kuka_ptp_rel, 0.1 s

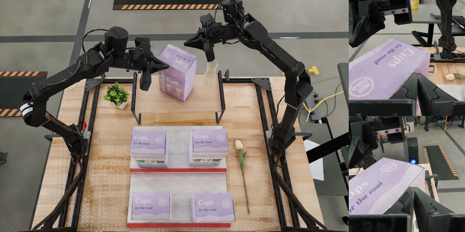R joints -47 108 112 -33 -49 -16, 285 -33 382, -7 95 -30, 99 4 -10, 0. L joints 34 86 87 -24 27 13, 184 47 380, 8 -94 -33, -100 -7 -4, 0. Camera -303 11 1023, 42 1 -91, 0 -100 -1

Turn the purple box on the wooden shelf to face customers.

R: PTP_REL {A1 -0.05, A2 -0.23, A3 -1.15, A4 0.87, A5 -0.05, A6 -0.04}
L: PTP_REL {A1 -0.02, A2 -0.16, A3 -0.85, A4 0.68, A5 0.00, A6 0.00}
